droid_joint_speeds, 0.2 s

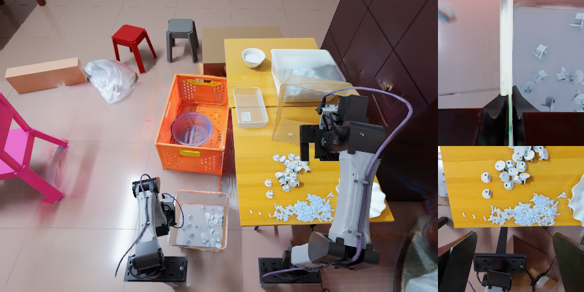R joints -11 85 111 -86 -6 -11, 276 -273 812, 51 0 -86, 2 -100 1, 87. L joints 14 190 63 73 17 8, 295 255 123, 62 -15 -77, -6 -99 15, 3. Camera -114 28 1449, 55 -1 -84, 1 -100 2

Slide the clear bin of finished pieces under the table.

[0.00, 0.00, 0.00, 0.00, 0.00, 0.00, 0.00, -0.26, -0.10, 0.31, -0.38, -0.17, -0.25, 1.00]
